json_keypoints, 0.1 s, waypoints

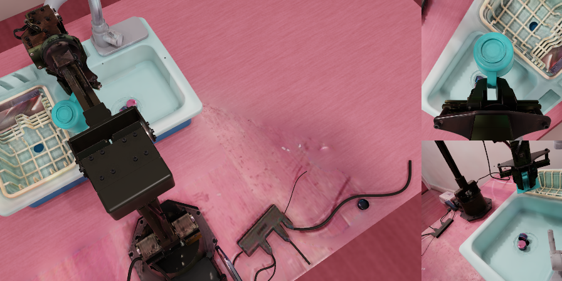R 296 2 167, -4 3 -100, 80 60 -2, 12. Camera -123 2 723, 35 -23 -91, -55 -84 0
{"arm": {"points": [301.1, -1.1, 287.1, 283.2, -7.4, 167.5, 308.9, 11.7, 167.0]}}

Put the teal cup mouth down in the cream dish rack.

{"arm": {"points": [315.8, 54.2, 284.8, 299.3, 53.6, 165.6, 310.9, 69.9, 165.6]}}
